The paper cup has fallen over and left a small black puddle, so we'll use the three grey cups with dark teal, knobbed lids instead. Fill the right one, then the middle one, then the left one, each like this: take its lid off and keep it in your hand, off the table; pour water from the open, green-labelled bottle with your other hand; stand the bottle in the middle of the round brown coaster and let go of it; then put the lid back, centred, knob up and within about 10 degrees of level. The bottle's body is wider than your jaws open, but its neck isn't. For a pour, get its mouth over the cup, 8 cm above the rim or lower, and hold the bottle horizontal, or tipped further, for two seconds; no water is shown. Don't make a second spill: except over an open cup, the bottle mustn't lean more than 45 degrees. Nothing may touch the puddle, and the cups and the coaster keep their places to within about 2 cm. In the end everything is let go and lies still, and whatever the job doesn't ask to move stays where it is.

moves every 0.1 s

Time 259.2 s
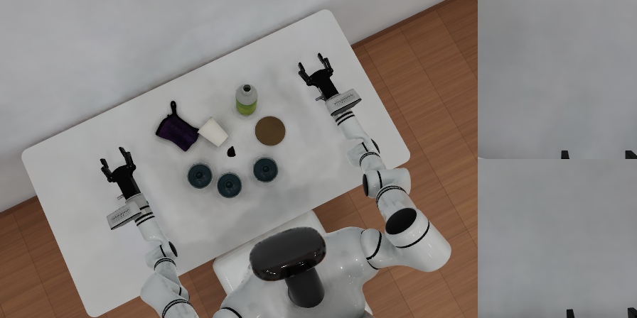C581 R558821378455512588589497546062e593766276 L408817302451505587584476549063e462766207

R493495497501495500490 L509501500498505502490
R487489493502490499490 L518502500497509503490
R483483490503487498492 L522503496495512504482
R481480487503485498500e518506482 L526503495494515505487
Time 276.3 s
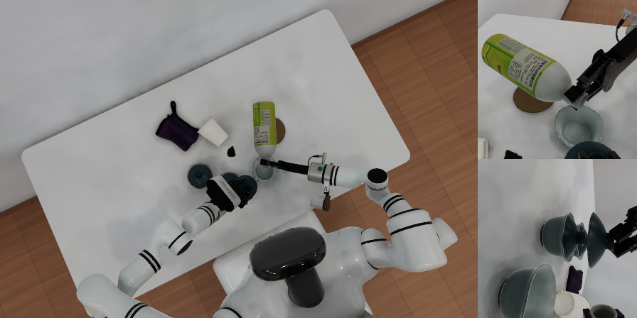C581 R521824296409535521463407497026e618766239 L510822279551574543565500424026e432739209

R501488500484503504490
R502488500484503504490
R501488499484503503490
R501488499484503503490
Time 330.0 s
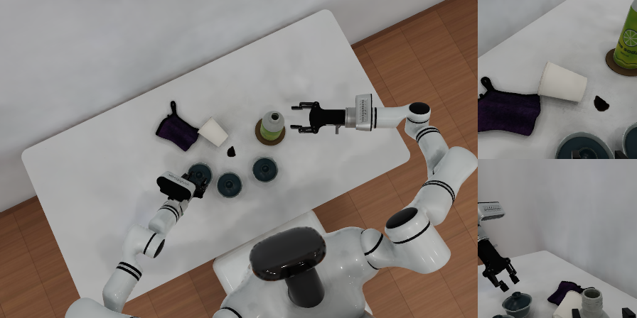C581 R541801326403524505505500600050e626749280 L472826284527580554590499456040e428736197

L483478477
L487491485
L493495490
L495496492
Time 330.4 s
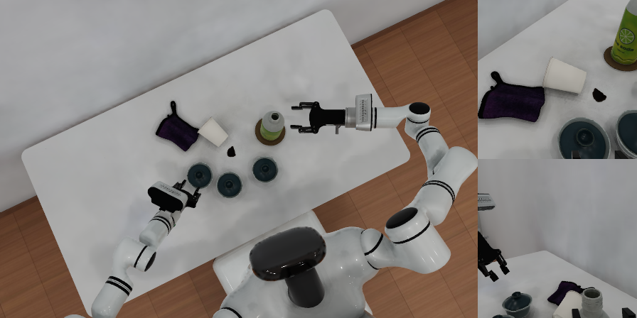C581 R541801326403524505506500600050e626749280 L468821278526580554590500457040e425730190

L496496494
L496496494
L497496494
L496497493
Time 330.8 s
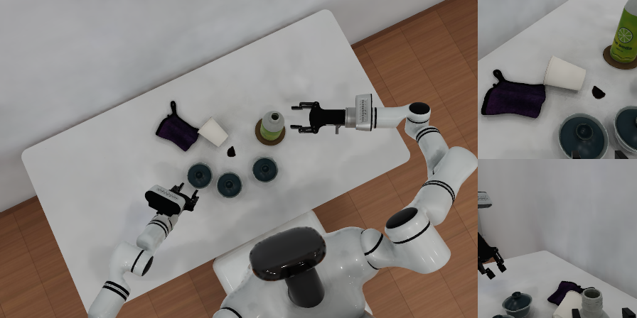C581 R541801326403524505506500600050e626749280 L467820276526580554590500457040e424728188

L498498496
L499499499
hold
hold
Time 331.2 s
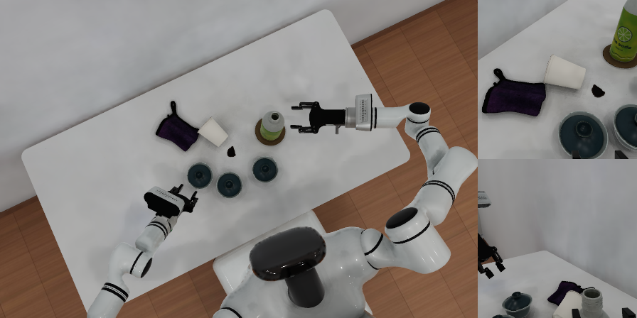C581 R541801326403524505506500600050e626749280 L466820275526580554590500457040e424727188

hold
hold
hold
hold
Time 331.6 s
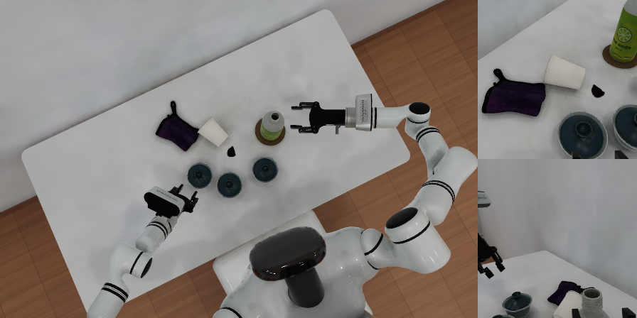C581 R541801326403524505506500600050e626749280 L466820275526580554590500457040e424727188

hold
hold
hold
hold
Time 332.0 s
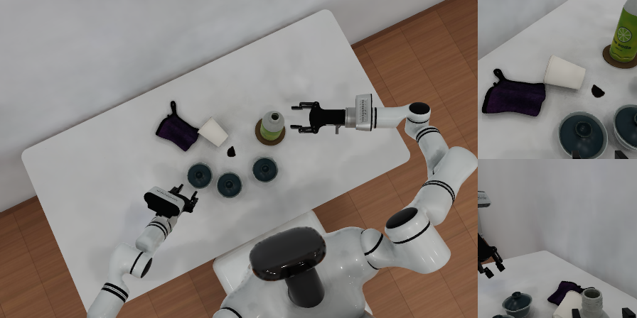C581 R541801326403524505506500600050e626749280 L466820275526580554590500457040e424727188

hold
hold
hold
hold
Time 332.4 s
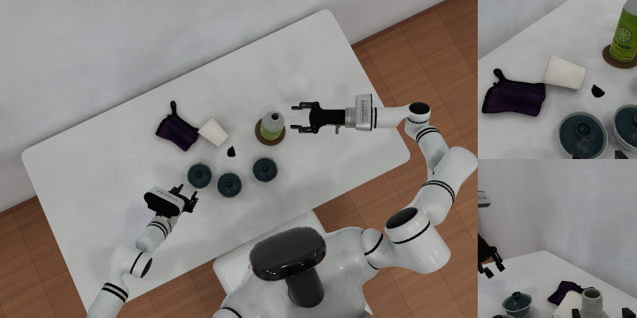C581 R541801326403524505506500600050e626749280 L466820275526580554590500457040e424727188

done
